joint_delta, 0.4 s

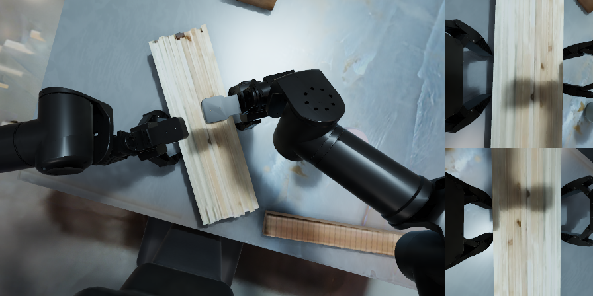R joints -81 -25 102 -90 -13 28 62, 437 -15 22, -11 20 -97, 85 52 0, 62. L joints -48 57 -68 -127 78 69 21, 324 133 -1, 19 -28 -94, -84 -54 -1, 94. Camera 349 9 688, -3 -2 -100, 27 -96 2

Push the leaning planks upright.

R505512498486495514497499 L507520498486492490488500
